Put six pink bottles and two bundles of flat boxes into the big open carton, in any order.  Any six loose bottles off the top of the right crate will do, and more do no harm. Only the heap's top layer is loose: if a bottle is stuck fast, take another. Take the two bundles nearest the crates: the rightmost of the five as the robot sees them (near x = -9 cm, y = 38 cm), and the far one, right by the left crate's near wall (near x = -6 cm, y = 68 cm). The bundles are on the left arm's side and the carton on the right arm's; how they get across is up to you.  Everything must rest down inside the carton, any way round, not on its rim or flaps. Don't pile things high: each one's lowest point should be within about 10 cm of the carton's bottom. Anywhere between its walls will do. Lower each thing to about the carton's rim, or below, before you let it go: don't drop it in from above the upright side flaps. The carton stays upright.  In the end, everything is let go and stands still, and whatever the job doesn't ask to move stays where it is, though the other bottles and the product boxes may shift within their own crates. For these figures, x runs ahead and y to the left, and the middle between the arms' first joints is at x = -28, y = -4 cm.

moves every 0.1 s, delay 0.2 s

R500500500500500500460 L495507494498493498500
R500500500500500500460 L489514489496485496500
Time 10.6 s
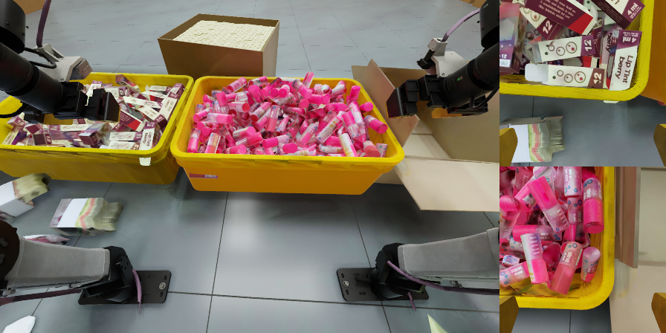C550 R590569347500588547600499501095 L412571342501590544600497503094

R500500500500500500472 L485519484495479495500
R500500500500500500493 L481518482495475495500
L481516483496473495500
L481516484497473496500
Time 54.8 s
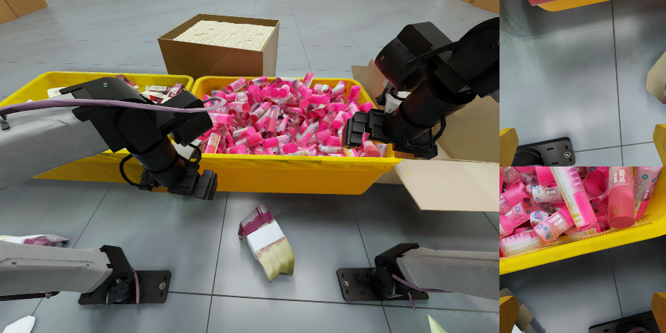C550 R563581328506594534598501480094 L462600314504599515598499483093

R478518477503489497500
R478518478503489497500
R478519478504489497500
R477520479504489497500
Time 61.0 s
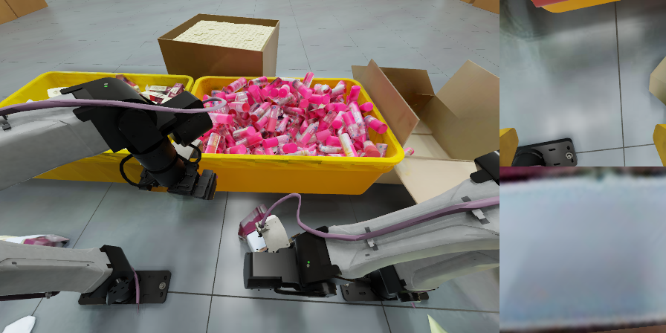C550 R513641293483589543590497543094 L462600314503599516599500483093

R496501498
R497501498
R498501498
hold
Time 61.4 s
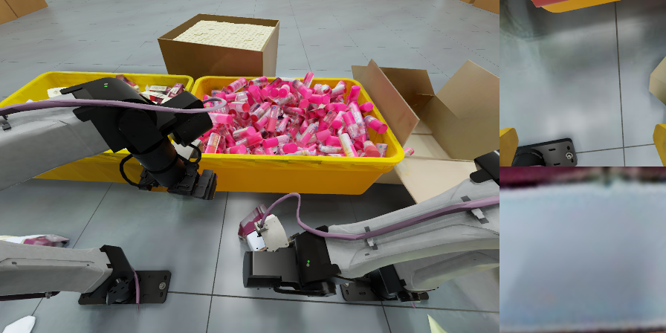C550 R512641293482589542590497543094 L462600314503599516599500483093

hold
hold
hold
R500500500500500500460
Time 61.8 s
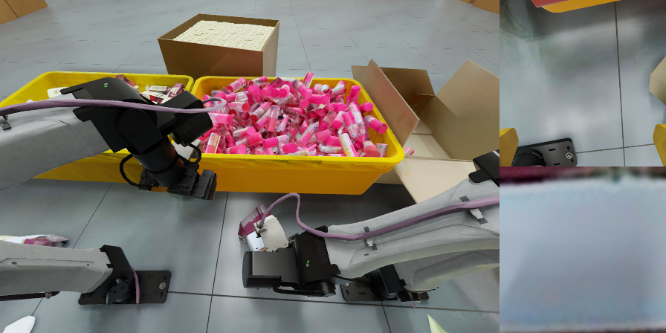C550 R512641292482589541590498544094 L462600314503599516599500483093

R500499500500500500460
R499499500500500501460
R500499500500500501460
R500499500500500501460
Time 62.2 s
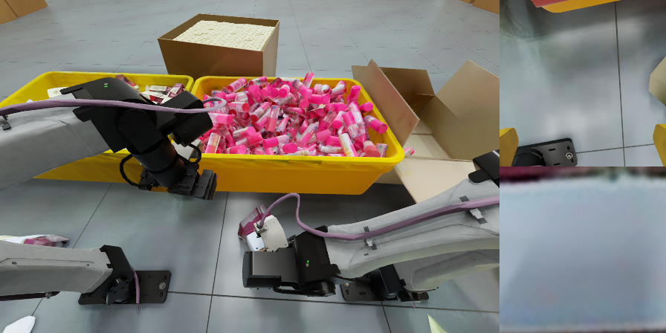C550 R512641292482589541590498544077 L462600314503599516599500483093

R500499500500500500460
R499487500
R499474500
R501450501
R501428502500499503490
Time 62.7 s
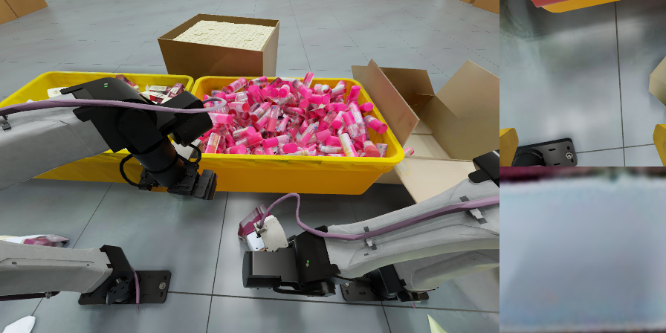C550 R513640292484590541590496544077 L462600314503599516599500483093

R506414506500497504490
R516414508500496503490
R526420509500494499490
R531424508500493497490
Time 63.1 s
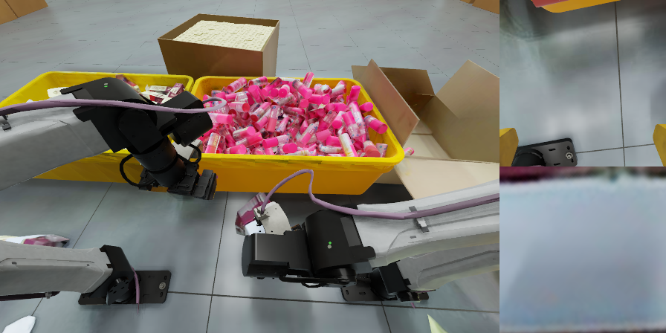C550 R511621292478590539589502545077 L462600314503599516599500483093

R533425509500494497490
R534424510500494499490
R541430515500498500490
R548435520500502500490
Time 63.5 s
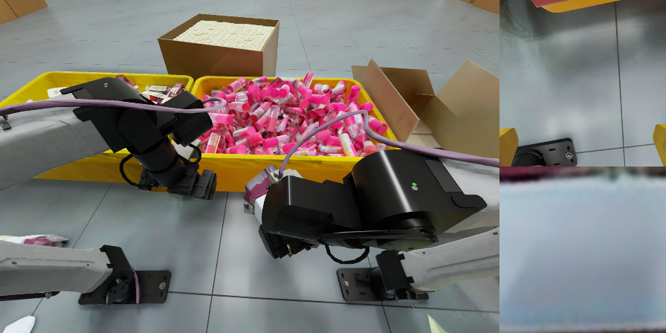C550 R517598296475590536587504549077 L462600314503599516599500483093

R549451522500506500490
R546462520501507500490
R541471517501507501490
R530477512501505502490
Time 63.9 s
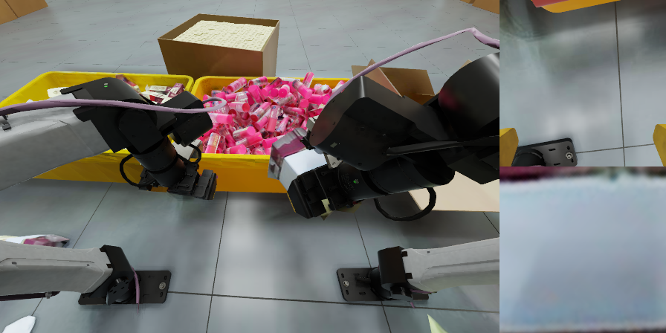C550 R530579304476590538590506542077 L462600314503599516599500483093

R528478515503507504490
R529478518504510504490
R532477522504513505490
R534477525505515505490
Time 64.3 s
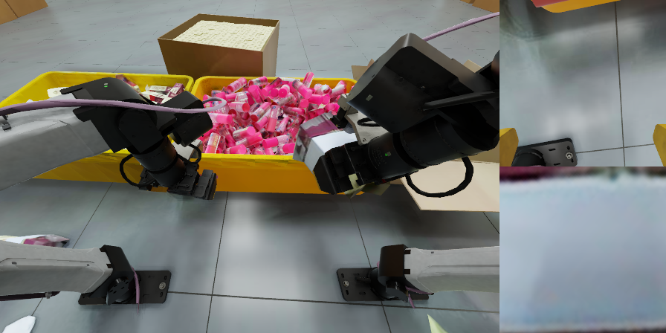C550 R541575310483591539595505532077 L462600314503599516599500483093

R533479524505515504490
R528482520505512503490
R527483521505512503490
R527485524504513502490
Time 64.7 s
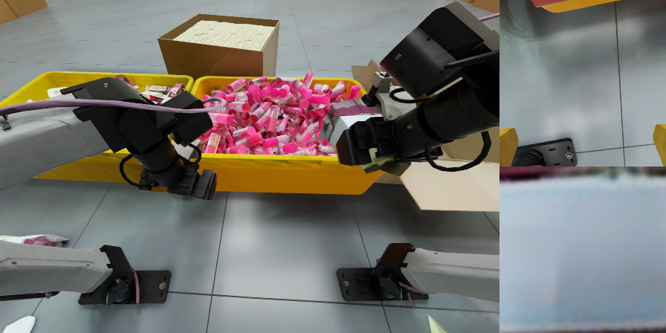C550 R553571318491590542599505511077 L462600314503599516599500483093

R525486525504513502490
R525487527505512501490
R527487528505511502490
R529486531506512502490
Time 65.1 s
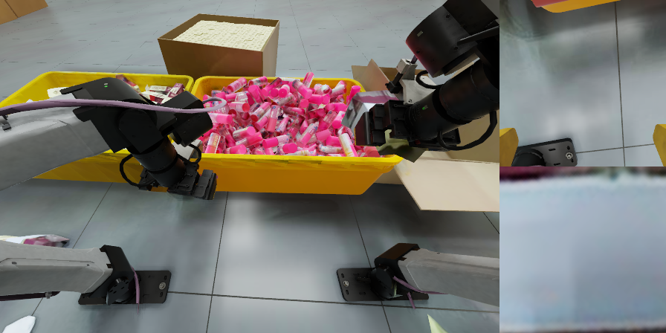C550 R565570326501591541599504490077 L462600314503599516599500483093

R530485534507512501490
R528486536508510501490
R529486536508509501490
R531485537508507500490
